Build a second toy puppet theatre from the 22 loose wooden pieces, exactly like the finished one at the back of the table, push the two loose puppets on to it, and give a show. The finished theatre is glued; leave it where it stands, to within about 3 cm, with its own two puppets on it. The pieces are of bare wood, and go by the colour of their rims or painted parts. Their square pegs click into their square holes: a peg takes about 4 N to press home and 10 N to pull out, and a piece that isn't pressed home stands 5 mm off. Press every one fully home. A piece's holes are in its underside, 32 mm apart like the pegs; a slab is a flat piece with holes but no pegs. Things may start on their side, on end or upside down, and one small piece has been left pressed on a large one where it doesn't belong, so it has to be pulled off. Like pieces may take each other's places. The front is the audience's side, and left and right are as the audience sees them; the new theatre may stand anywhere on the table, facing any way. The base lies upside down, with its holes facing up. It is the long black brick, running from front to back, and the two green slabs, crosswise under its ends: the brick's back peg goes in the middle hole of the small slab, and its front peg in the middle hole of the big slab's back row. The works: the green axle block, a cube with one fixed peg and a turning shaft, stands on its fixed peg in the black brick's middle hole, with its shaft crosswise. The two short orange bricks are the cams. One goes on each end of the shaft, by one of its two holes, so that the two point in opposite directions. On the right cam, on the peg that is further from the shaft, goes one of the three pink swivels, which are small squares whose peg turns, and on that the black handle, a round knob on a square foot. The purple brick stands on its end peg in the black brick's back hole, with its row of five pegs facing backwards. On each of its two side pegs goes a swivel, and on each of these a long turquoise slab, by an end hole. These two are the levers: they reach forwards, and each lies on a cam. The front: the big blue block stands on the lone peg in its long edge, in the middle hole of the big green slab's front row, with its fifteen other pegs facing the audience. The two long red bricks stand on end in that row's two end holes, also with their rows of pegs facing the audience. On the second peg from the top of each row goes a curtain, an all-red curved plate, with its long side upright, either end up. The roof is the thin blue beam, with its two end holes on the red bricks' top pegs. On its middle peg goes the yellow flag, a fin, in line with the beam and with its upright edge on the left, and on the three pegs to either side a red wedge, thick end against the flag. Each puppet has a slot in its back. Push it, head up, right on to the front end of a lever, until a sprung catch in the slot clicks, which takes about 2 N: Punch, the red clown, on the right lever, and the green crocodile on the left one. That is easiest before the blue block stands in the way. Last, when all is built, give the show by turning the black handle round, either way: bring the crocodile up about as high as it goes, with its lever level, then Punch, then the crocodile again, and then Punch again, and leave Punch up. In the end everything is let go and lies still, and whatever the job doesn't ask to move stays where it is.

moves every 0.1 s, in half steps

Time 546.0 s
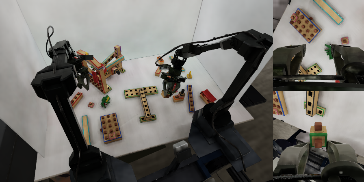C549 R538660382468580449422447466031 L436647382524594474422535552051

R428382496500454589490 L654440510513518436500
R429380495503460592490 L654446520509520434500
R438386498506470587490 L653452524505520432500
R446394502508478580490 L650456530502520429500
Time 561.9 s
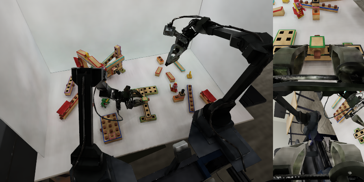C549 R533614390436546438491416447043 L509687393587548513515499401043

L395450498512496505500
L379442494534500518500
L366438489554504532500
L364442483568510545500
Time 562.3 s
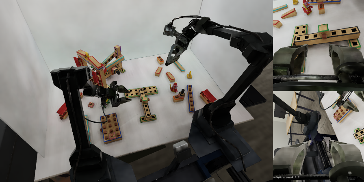C549 R533614390436546438491416447043 L488677393580554524512525404043

L364450477573514554500
L369466470572518562500
L370478469569520568500
L370496475560524573500
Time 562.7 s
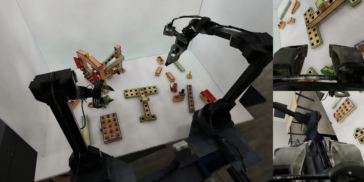C549 R533614390436546438491416447043 L465671389561566543482565426043

L369508483553526573500
L368520506544528573500
L368526524537528571500
L366526552532528568500
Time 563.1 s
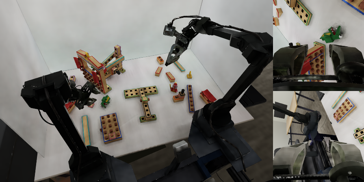C549 R533614390436546438491416447043 L445674390542574553445567450043

L363526573528528563500
L360524586525526560500
L357522591524526559500
L355522596524524559500
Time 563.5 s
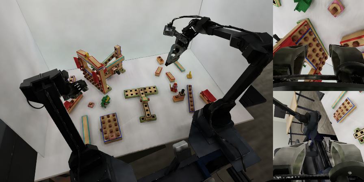C549 R533614390436546438491416447043 L419678406522577561413543476043

L354522597523522557500
L355524598520520557500
L358526601519520555500
L378532600515518548500
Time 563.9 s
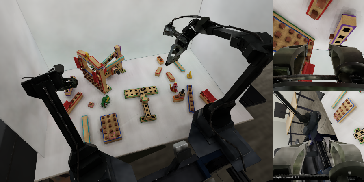C549 R533614390436546438491416447043 L396684423506574567401514494043

L393538597512514542500
L433536579509508526500
L466534561505502512500
L483516536
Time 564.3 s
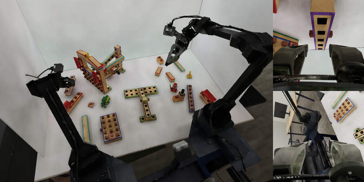C549 R533614390436546438491416447043 L386692434500572570400501499043

L494500524
L493490514
L489490509
L491490508
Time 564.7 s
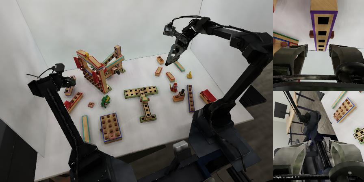C549 R533614390436546438491416447043 L386692436500572570400501499043

L491490508
L492490507
L495494504
L497496503
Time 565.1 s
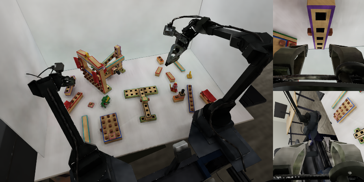C549 R533614390436546438491416447043 L385691437499571570400500499043

hold
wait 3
L499512511
L500526521
L502536530
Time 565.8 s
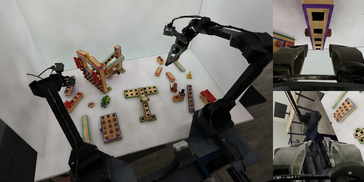C549 R533614390436546438491416447043 L384694439499571571400500498043

L507542536
L504534536
L502530530
L500518518
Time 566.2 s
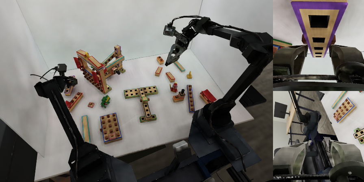C549 R533614390436546438491416447043 L385700444499571571400500498043

L501508507
hold
L504500502
L504500502
L504500502
hold
L504500502
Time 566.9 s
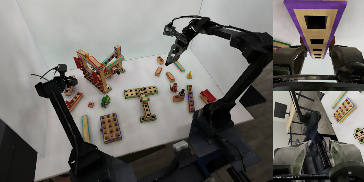C549 R533614390436546438491416447043 L385700445499571571400500498043

hold
hold
hold
hold
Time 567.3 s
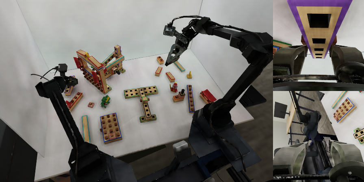C549 R533614390436546438491416447043 L385700445499571571400500499043

L499500498500500500460
L499500498500500500460
L499500498500500500470
L499500498500500500470
L499502498500500500470
hold
L500480497
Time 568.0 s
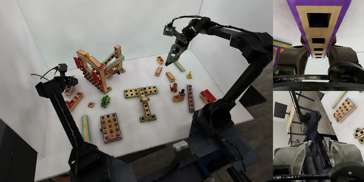C549 R533614390436546438491416447043 L385700445499571571400500499031

L506460498499500498490
L511420485498500494490
L519382476496500493490
L532368457493502492490
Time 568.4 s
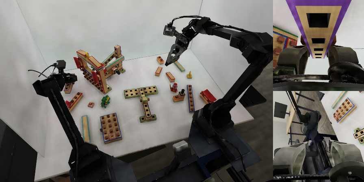C549 R533614390436546438491416447043 L388690442503573568400506498031

L545372442491504492490
L558386426487502488490
L569396417485502486490
L578402401483502486490
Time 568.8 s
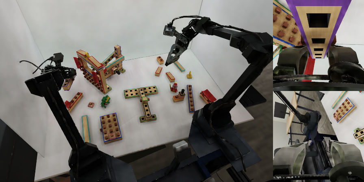C549 R533614390436546438491416447043 L398672429510578561401514497031

L587406386477502486490
L595414374473500484490
L601424369470500484490
L607434360467500483490
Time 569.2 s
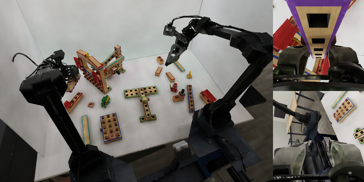C549 R533614390436546438491416447043 L414657408518586548403525492031

L609440356462500483490
L609434366454500484490
L610426376447500485490
L609420430446504489490
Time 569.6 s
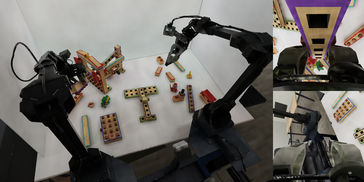C549 R533614390436546438491416447043 L433643386527593523407532482031

L602416481445506494490
L612440533451510498490
L625476559452510499490
L636518554455512499490
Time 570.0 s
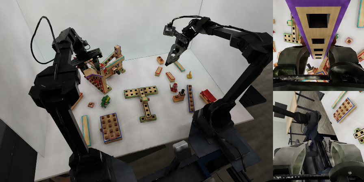C549 R533614390436546438491416447043 L451633389530595497407529476031

L640544540457514500490
L641564513457514500490
L641572495457512502490
L637580475457512505490
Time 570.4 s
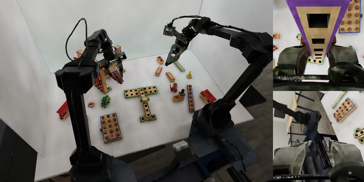C549 R533614390436546438491416447043 L476642393529591470406522476031

L635582460458514507490
L627584446461514510490
L622586437462514511490
L609586427464512513490
